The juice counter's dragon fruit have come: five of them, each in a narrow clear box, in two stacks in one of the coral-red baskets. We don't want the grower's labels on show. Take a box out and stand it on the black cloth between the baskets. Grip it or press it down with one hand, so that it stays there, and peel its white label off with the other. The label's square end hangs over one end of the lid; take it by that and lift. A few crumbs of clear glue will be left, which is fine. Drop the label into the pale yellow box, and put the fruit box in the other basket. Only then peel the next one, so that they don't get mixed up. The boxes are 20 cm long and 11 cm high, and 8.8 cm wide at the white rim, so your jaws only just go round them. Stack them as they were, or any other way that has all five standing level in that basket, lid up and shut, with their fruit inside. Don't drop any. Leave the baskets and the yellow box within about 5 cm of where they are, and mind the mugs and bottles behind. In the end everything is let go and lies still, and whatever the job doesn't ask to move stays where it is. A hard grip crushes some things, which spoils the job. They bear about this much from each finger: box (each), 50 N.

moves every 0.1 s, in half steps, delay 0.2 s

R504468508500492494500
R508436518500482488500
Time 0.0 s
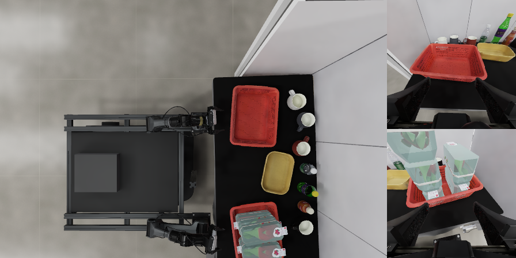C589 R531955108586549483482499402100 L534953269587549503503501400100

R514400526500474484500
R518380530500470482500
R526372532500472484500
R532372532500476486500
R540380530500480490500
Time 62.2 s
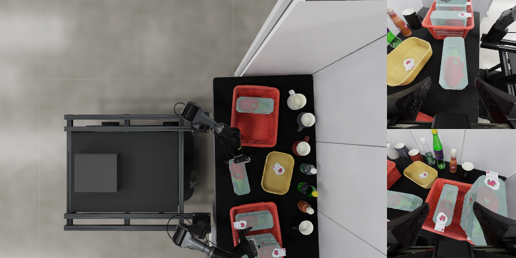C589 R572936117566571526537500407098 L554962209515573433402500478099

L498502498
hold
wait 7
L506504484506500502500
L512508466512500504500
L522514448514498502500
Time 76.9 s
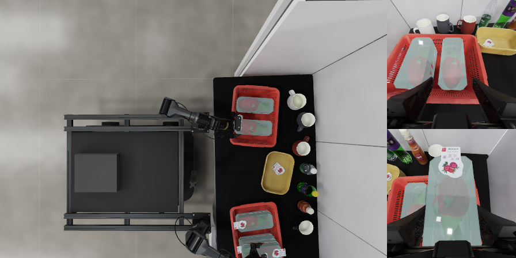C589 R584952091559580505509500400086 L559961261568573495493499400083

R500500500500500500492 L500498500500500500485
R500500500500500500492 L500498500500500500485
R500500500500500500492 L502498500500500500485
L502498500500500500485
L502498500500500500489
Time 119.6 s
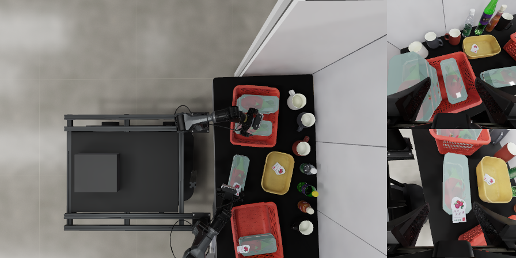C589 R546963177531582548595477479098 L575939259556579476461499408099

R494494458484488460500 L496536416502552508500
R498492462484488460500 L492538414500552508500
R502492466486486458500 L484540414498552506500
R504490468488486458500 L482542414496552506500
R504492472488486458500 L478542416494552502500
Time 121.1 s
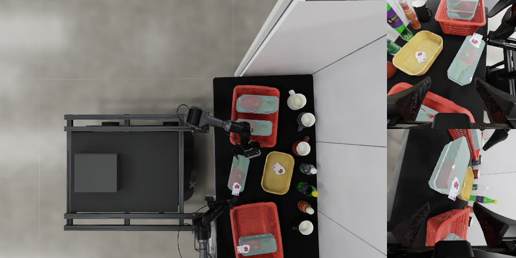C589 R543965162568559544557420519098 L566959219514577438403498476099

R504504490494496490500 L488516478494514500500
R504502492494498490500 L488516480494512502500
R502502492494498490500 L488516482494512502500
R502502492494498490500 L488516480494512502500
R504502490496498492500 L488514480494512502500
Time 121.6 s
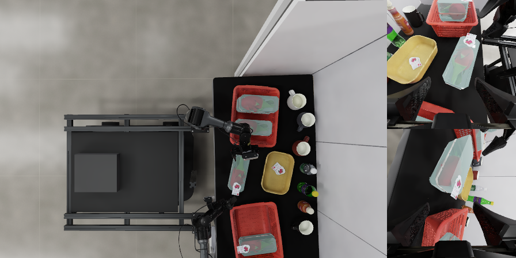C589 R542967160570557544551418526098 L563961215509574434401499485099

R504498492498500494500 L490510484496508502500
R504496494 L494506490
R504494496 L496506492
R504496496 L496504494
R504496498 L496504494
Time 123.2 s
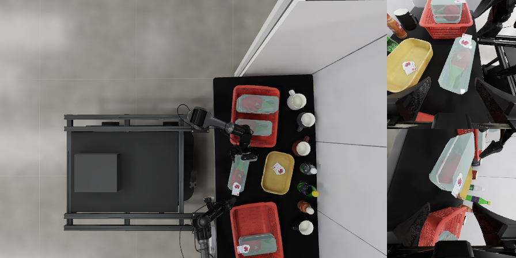C589 R543967159572555542547416528094 L562963211504573432400499492099

R518512532500496502485 L478532446518540500500
R518512534500496502485 L466540450516536506500
R512510528500496502485 L472528470510522506500
R510506526500496502485 L484528476508512502500
R510504524500496502485 L494530478506504498500
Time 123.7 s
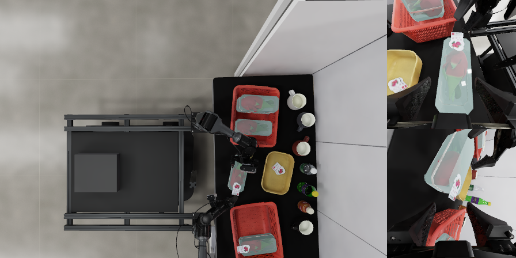C589 R548969163573554543547416527063 L559970200487580441402498519099

R512504524502498502485 L498534476504502496500
R508504522502498502488 L502530482504500496500
R506504520502498502493 L502526486
R504502516 L500522488
R504502514 L500520490
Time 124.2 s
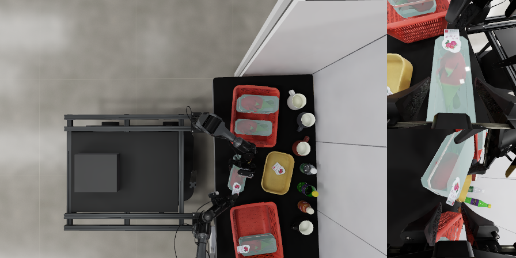C589 R550969165572554543546416528041 L557975195485581443402497522099

R504502514 L500518492504498498500
R504504514 L500516492
R504504514 L500516492
R504502514 L500516494
R502502512 L502512496
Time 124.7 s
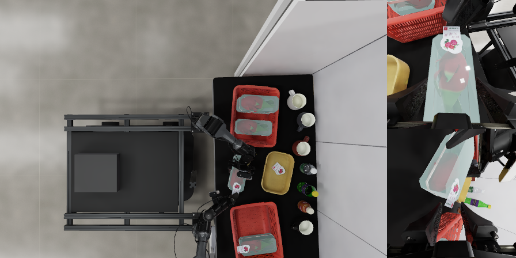C589 R551970166573554543546416528040 L557978193485582444403498522099

R500502510 L502506498
R500502508
R500502508
R500502508
R500500506
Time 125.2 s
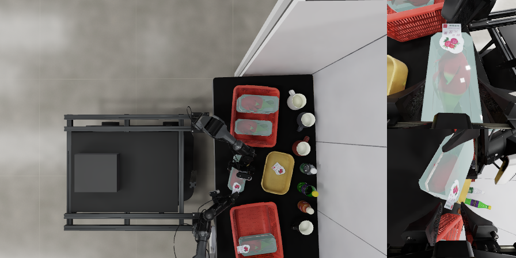C589 R551970167572554543546416528040 L556980192486582445403498522099

R500500504
hold
hold
hold
hold
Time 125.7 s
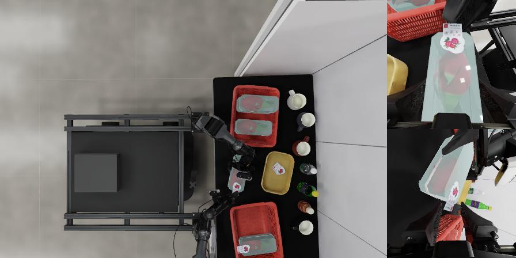C589 R551970168572554544547416528040 L557980192486582445402498521099

R500500500500500500492 L500500502500500500492
R500500500500498500492 L500500500500500500492
R500500500500500500485 L500500500500500500485
R498500500500500500485 L500500500500500498485
R500500500500500500485 L500500500500500500485
R500500500500500500487 L498500500500502500485
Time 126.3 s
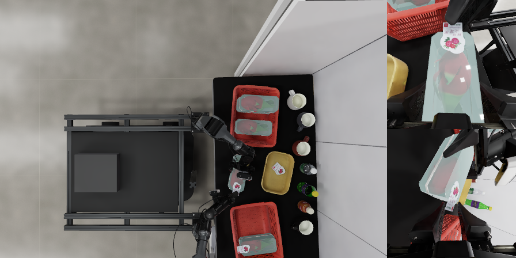C589 R551970168571555544547416528021 L557980192487582445402498520085

R500498500500500500489 L496500502500502500492
R500496502500500498492 L498500500500502500492
R500496502500500500495 L498500500500502498492
R500496500502500500495
R502482504
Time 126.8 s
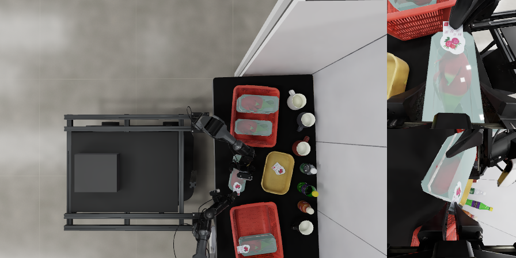C589 R551971168571555543547417529011 L557980192487582445402498520085

R500468508504498504490
R502448510504496504490
R502448508
R512452500496502512500
R524438498502510518500
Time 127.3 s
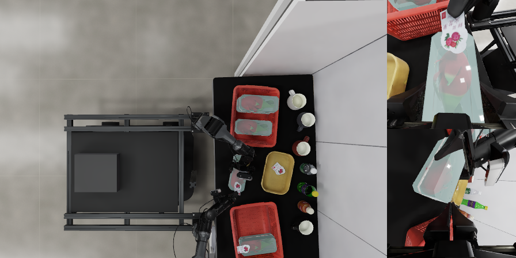C589 R552964170571554545546416527000 L557980192487582445402499520085

R540454488504522528500
R550480482502528534500
R558506478502532538500
R562520478504532540500
R564522486510530538500
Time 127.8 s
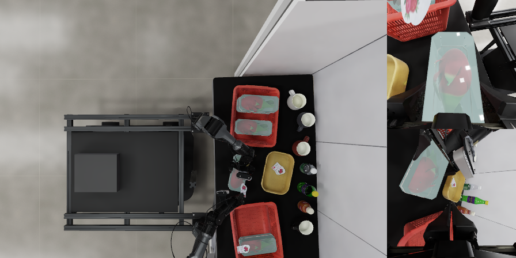C589 R560952169568562539561423517000 L557980192487582445402499521085

R568518494516530534500
R570514512522530530500
R572510528526528526500
R574510538530526522500
R576512542530524518500
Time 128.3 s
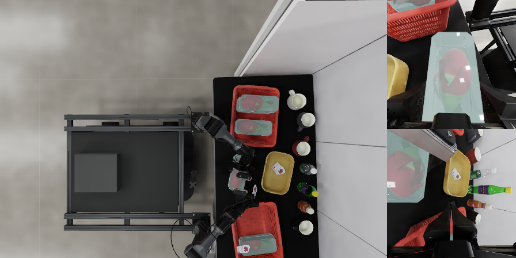C589 R575955168559575530579440494000 L557980192487582445402499521085

R576518540530526516500
R576522538530526514500
R576530536532528514500
R576534534532530514500
R572542532530532514500
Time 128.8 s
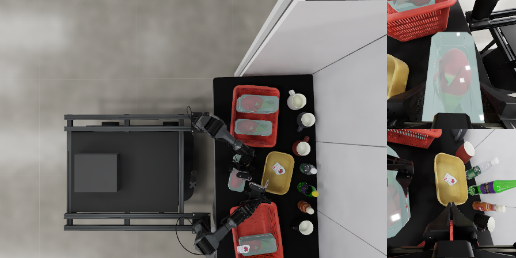C589 R591958175556576533583453469000 L557980192487582445402499521085

R568544528528532514500
R546532518522522508500
R538530514520520508500
R536530514518520508500
R536530514518520508500
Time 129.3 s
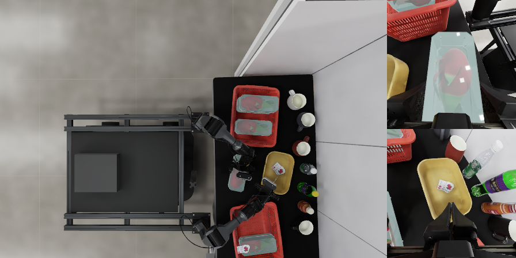C589 R603967181555576535578467447000 L557980192487582445402499521085

R528526512514516506500
R522522508512514506500
R518518508512512504500
R516516506510512504500
R516514504510510502500
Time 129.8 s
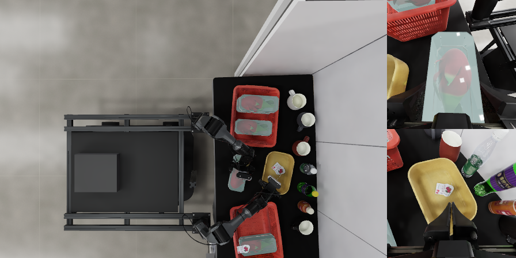C589 R608973184554577535573476436000 L557980192487582445402499521085

R516514504510510502500
R516514504508510502500
R514514504508510504500
R510508502508508502500
R508504500506504500500
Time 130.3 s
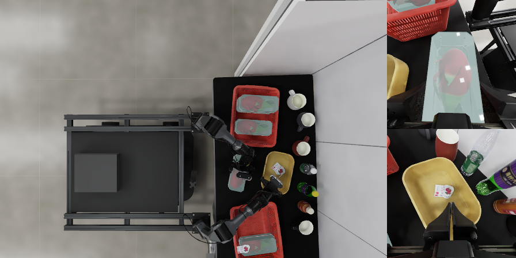C589 R610976185554577534570481432000 L557980192487582445402499521085

R506500500
R506500498
R504502498
R504500498
hold
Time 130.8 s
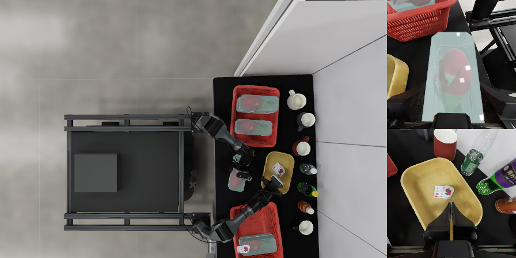C589 R611977185554576535569483430000 L557980192487582445402499521085

hold
R500504500
R498504498
R498504498
hold
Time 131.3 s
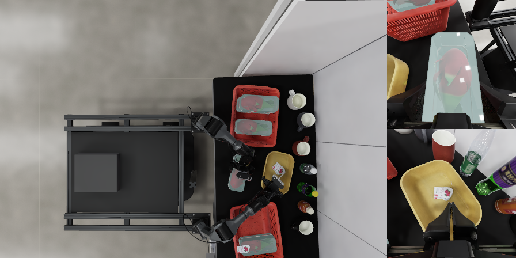C589 R612976185555575535568483429000 L557980192487582445402499521085

hold
hold
hold
R500500500500500500540
R500500500500500500540
R500500500500500500540
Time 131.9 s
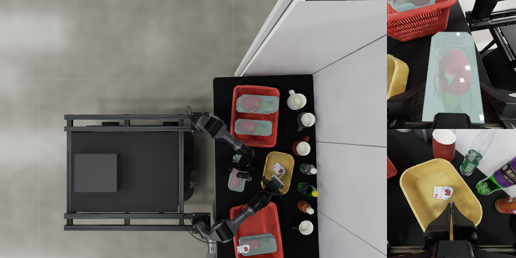C589 R612977185555576535569483429006 L557980192487582445402499521085

R500500500500500500540
R500500500500500500540
R500500500500500500539
R500500500500500500523
R500500500500500500508
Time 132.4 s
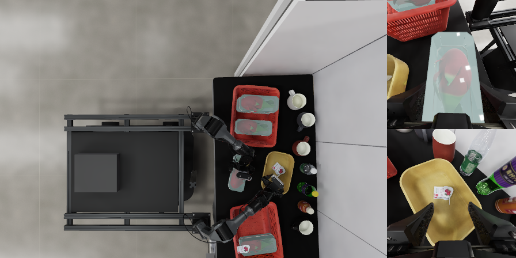C589 R612977185555576535569483429084 L557980192487582445402499521085

hold
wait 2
R502470492504506500500 L502472500500496500490
R504442482510514500500 L502442500500494500490
R504418466512520502500 L504406504500484500490
R504402456514522500500 L508376502496478498490
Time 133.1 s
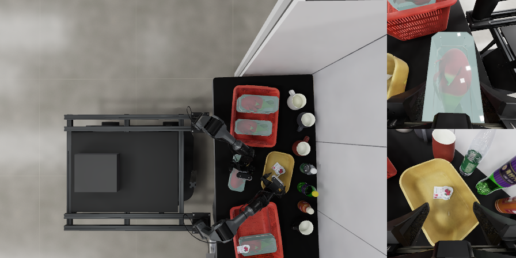C589 R612976184555576535568484428098 L557980193487583446402498520085

R500410444512520500500 L510368510496470498490
R496422438508518502500 L512372518496468498490
R492434432506518504500 L514386528496468498490
R490440430504518504500 L518396536496468496490
R490458452504512502500 L514426526496478496490
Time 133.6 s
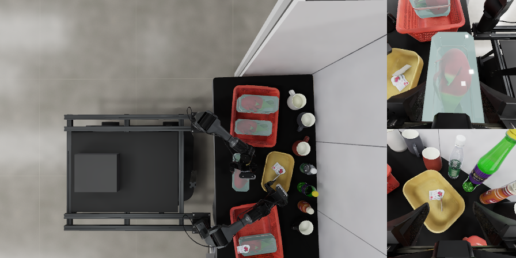C589 R613961174560573533558489419098 L558960196496584446400497502085

R490464450504512502500 L520442532496472496490
R488464440504512504500 L524450540496466496490
R482466426502514506500 L528456554496458496490
R478470420500514506500 L530466560496456494490
R474478418500512506500 L528478562496454494490
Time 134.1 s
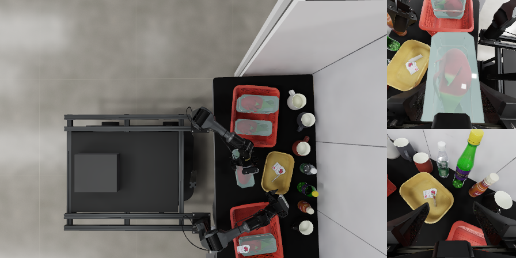C589 R613953162562573528549492413098 L561950204507585447402497481085

R472482418500512508500 L530484562496454494490
R468486418500510508500 L536482560494452492490
R466488420500510508500 L538478560494452492490
R462492420500510508500 L538478560494452490490
R460496422500510508500 L538478562496452490490
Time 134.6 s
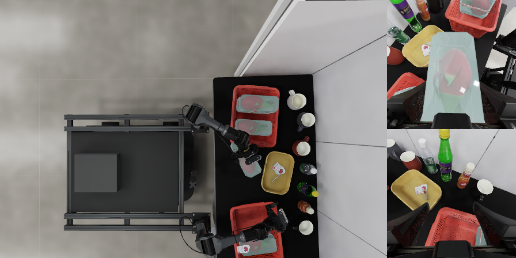C589 R609948144563575523541494409098 L565949218522586453412497452085

R458498424500510508500 L538478562496452490490
R456500426500508508500 L538478562496452490490
R452504428502508508500 L538476562496454490490
R450506430502508508500 L538476564496454490490
R448508434502506508500 L538476564496454488490
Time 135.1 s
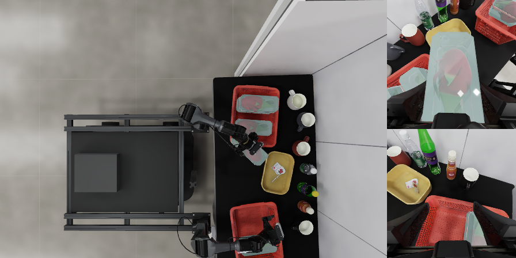C589 R602948127561577517533495406098 L569949231536586464433498426085

R446510438502506508500 L538476566498452488490
R442512440502506506500 L538476566498452488490
R440514442504506506500 L538476566498452488490
R436516446504506504500 L536474560498458488490
R436518450506504504500 L534474556498460488490
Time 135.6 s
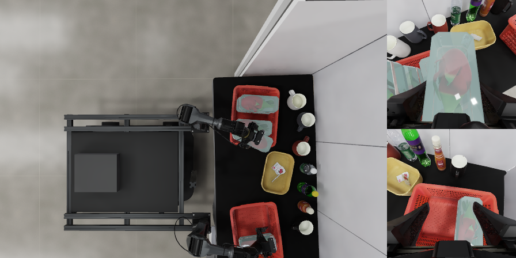C589 R593950111560579514525498403098 L574949245546586479460499408085

R434520454506504502500 L532474548498466488490
R434522458506504500500 L532474544500470488490
R432524462504504498500 L530480536500476486490
R434526468504504496500 L528488528500482486490
R454516484 L526488516500490488490
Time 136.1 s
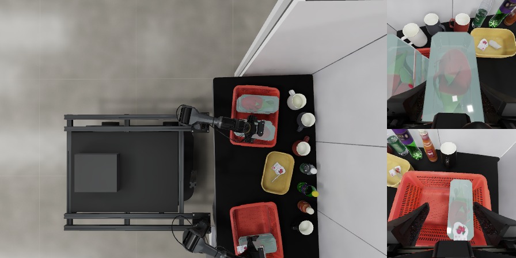C589 R579955097560579511518501402098 L577949256550586492486499401085

R458514490504502494500 L522492510500494490490
R460514490504502494500 L520492506500496490490
R460516492504502494500 L520494504500496490490
R470510498 L520490504500498490490
R474508502502500496500 L520490504500498490490
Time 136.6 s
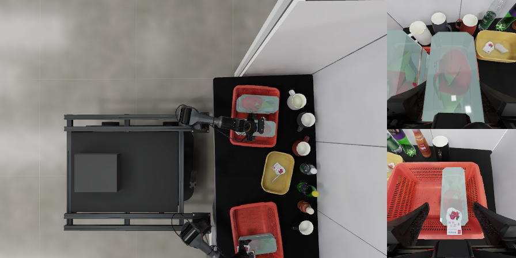C589 R571959091564576508513500401098 L578951258551586495491499400085

R478506504502500494500 L518490504500500490490
R480506506 L516490504500500492490
R484506506502498496500 L514492502500500492490
R484504506502498496500 L514492502500500492490
R484504506502500496500 L512494502502500494490
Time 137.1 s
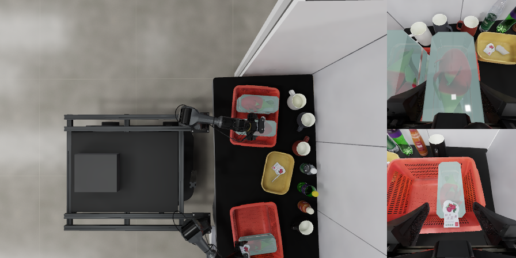C589 R566962089567574506510500400098 L579951258552585495492499400085

R486504508 L512494502
R492502510 L510494502
R496498512504496498500 L510494502
R498496514504496498500 L510494502
R498498514504496498500 L510494502
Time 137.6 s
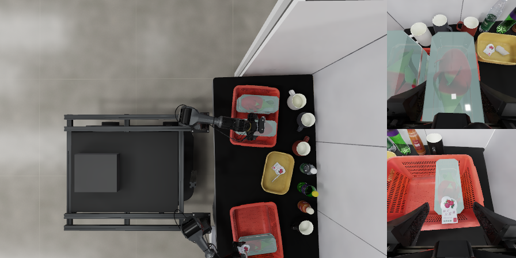C589 R563963087568573504507498400098 L579951258553585495492499400085

R498498516504496498500 L510494504
R498498514504496500500 L510494502
R498498512 L508494502
R500498506 L508494500
R500498504 L506494498
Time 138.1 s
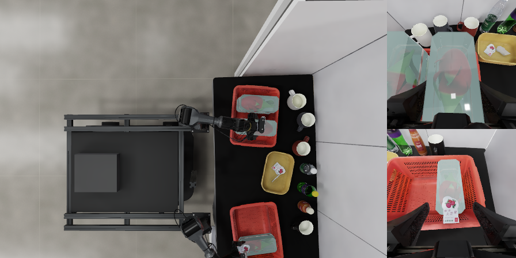C589 R563963089568573506509500400098 L580952259554584496492500400085

L504494498
L504494500
L502496500
L502494498
L502494498
L502496500
L502496500
L500496500
L500496498
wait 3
L500498500498500498515
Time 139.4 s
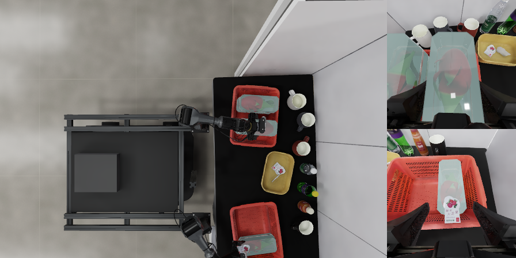C589 R563963089568573506509500400098 L581951259554584496492500400085

L500498500498500498515
L498500500500500500510
L494510502
L492512502
L492510502
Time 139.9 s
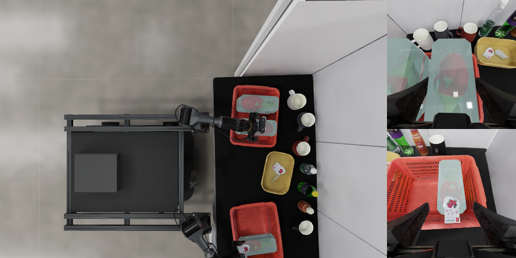C589 R563963089568573506509500400098 L582949259557582495492500400099

R516504500500498506500 L482496502500500504500
R534510502500498514500 L472482504500498500500
R552520502500498518500 L460462506
R564530498498500518500 L454448506500498498500
R566542496496500514500 L448444502500500492500
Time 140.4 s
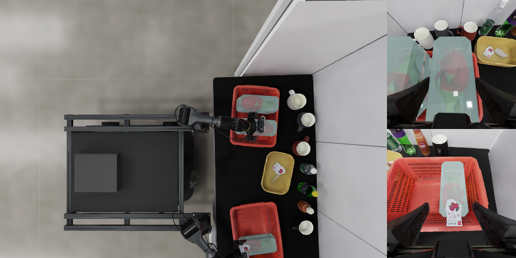C589 R566962091566575508512500401098 L579948259557582495492500400099

R562546496494500510500 L446450500500502490500
R542534494496502506500 L462468500500500492500
R532536494 L464476502500500492500
R528538494496502502500 L466480502500500490500
R526540496496502504500 L464482504500500490500
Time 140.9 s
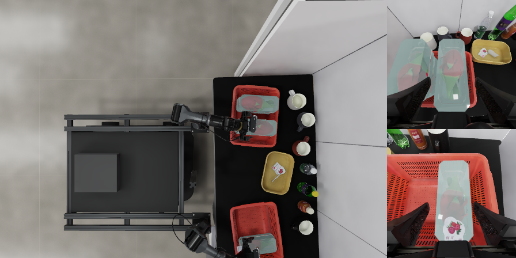C589 R577970092558581509514502401098 L570938259562578495492500400099

R520538498 L468492504500500494500
R516534498 L472502504500500496500
R512532498 L476508504
R510530498 L480510504500500498500
R510528500 L480508504
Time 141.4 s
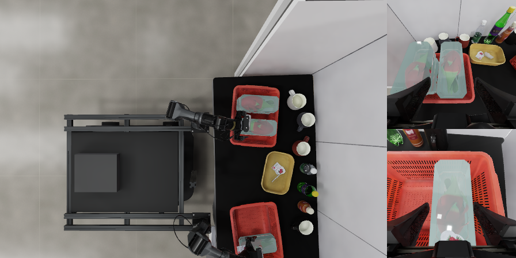C589 R582975092557582508513500401098 L564933260568573493491499400099

R512526500500502502500 L480508504500500498500
R512526500 L482508504
R508522500 L486510504502498500500
R506516500 L492510502
R502514500 L494510502
